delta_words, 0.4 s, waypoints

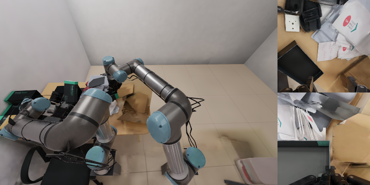R -184 706 591, 1 100 0, 85 -1 53, 3. L -468 781 400, 58 80 18, 42 -47 78, 66. Camera 987, 1 77 64, 100 -1 0

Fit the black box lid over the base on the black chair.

R right 0 tipaway 0 close 3 L right 44 up 27 away 46 tipaway 20 ccw 3 tipright 23 close 1
